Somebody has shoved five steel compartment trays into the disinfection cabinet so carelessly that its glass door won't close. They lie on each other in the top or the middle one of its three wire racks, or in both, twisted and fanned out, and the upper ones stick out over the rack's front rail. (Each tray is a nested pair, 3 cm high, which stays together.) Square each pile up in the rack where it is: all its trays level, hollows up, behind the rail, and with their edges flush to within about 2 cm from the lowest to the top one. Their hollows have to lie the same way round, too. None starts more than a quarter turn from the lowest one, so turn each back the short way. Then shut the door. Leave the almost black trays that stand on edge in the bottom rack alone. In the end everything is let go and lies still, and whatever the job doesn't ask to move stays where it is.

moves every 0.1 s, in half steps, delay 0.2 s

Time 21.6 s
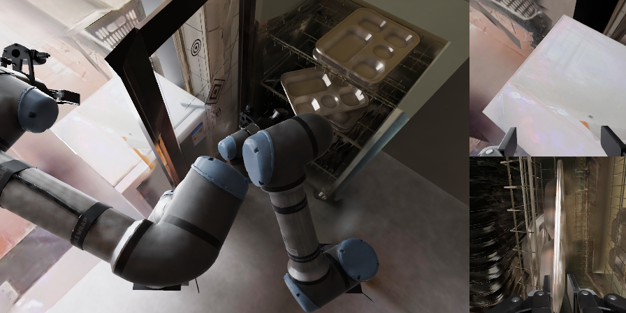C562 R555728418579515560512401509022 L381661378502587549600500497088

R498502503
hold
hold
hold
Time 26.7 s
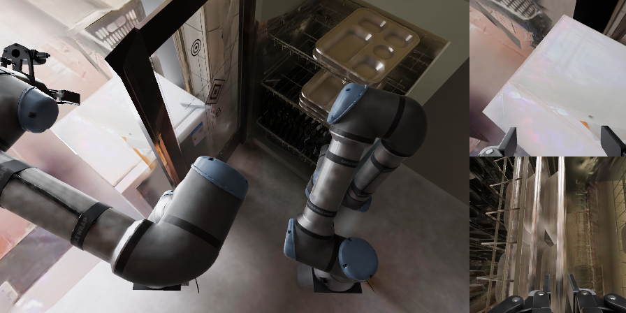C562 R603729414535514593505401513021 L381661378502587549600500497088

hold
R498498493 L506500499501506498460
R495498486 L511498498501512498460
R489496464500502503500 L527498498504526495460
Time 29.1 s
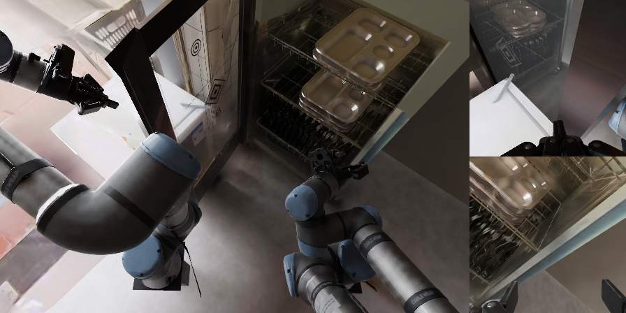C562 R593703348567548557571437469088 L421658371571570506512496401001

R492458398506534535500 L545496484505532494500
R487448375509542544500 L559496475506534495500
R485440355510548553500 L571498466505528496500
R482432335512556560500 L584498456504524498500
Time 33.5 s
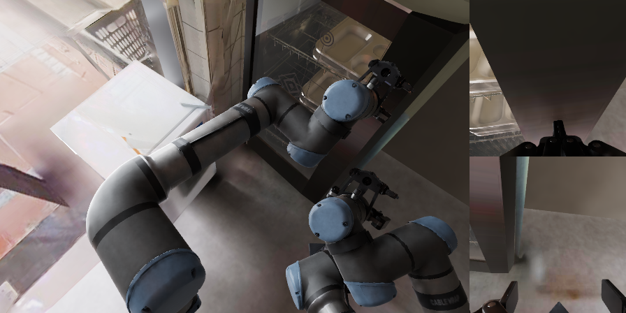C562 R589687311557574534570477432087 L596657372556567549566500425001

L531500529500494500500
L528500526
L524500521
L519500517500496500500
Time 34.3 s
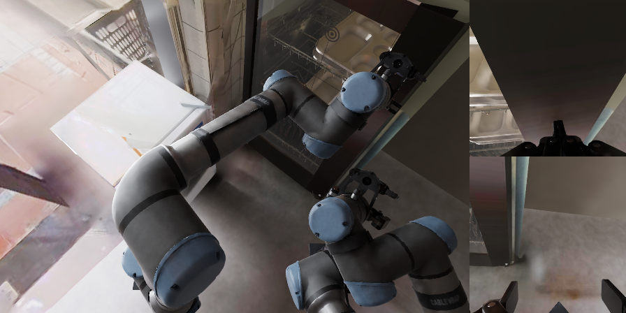C562 R589687311557574534570477432087 L603657379554567551569500428001

L503500500
L503500500
hold
L502500501
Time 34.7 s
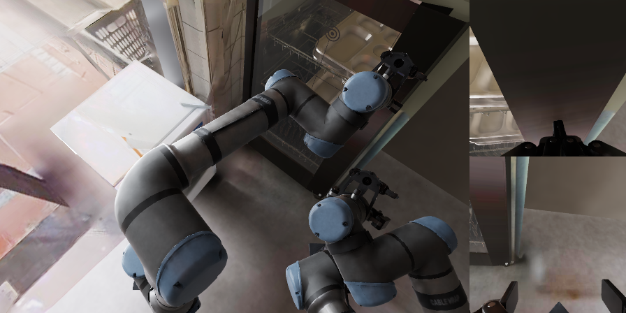C562 R589687311557574534570477432087 L604657380553567552570500428001

L503500502
L505500504
L505502504
L505502504
L503502502
L503500502
L503500502
L503500502
L503500502
L503500502
L503500502
L503500502
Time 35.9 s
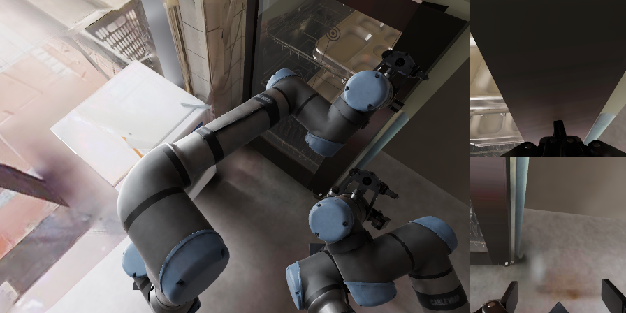C562 R589687311557574534570477432087 L605657380553567552570500428001

L503500502
L502500504
L502500504
L502502504
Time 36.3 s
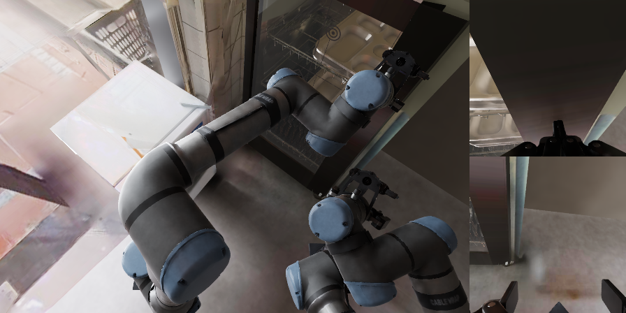C562 R589687311557574534570477432087 L605657381553567552570500428001

L502502504
L502502504
hold
L503500502
hold
L503500502
hold
L502500504
L500500500
hold
L498500499
L497500498
L495500496
L494500495
L494500495
L495498496
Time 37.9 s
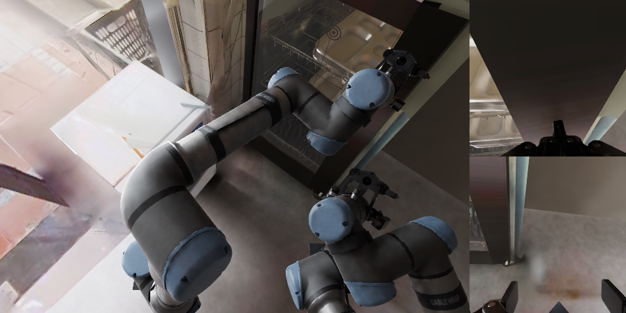C562 R589687311557574534570477432087 L605657381553567552570500428001

L497498498
L490496490500500500540
L485496484500500500540
L465492461500500500540
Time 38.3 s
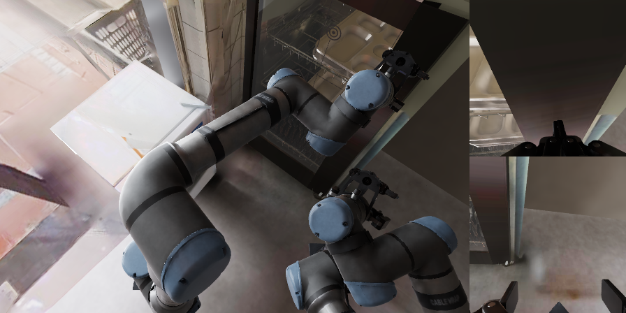C562 R589687311557574534570477432087 L605657381553567552570500428001

L448490443500500500540
L433486426500500500540
L425486418500500500540
L433486426500500500540
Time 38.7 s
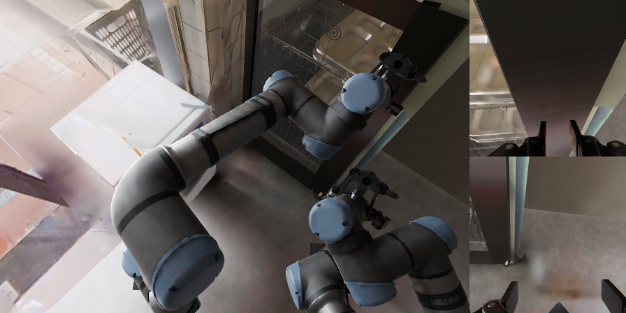C562 R589687311557574534570477432087 L601656376553567552570500428041

L444490438500500500540
L463492457500500500538
L476496472500500500524
L487498485500500500510
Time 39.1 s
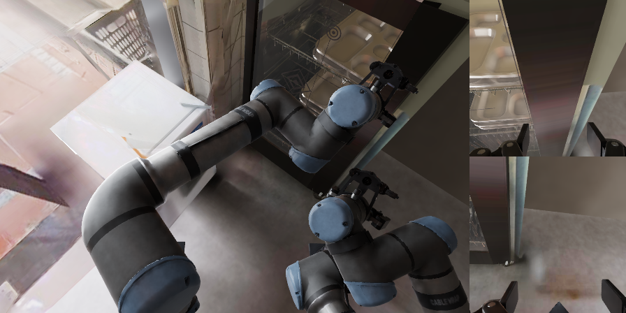C562 R589687311557574534570477432087 L593655368553567552570500428078

L492500491500500500508
L496500495
L498500496
hold
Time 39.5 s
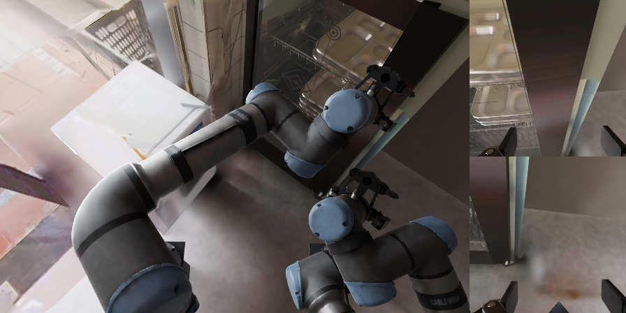C562 R589687311557574534570477432087 L592654366553567552570500428088

hold
hold
hold
hold
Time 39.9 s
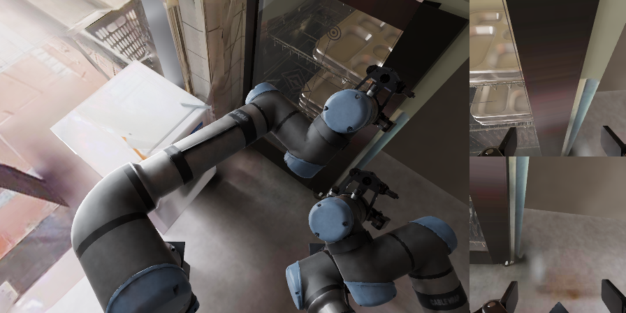C562 R589687311557574534570477432087 L592655366553567552570500428088

hold
hold
hold
hold
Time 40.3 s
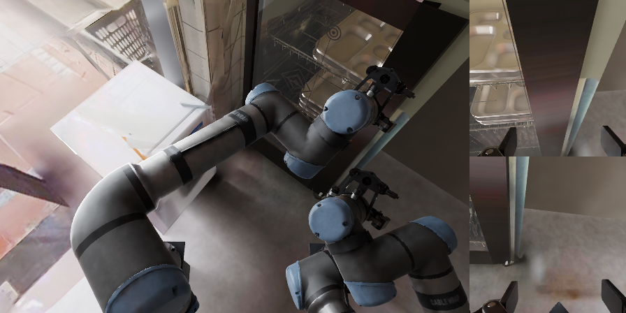C562 R589687311557574534570477432087 L591654366553567552570500428088

hold
hold
hold
hold
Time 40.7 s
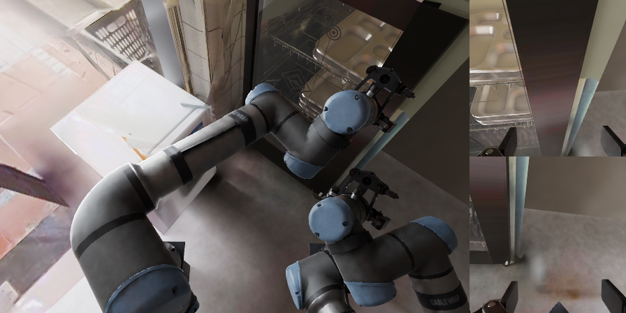C562 R589687311557574534570477432087 L591654366553567552570500428088

done
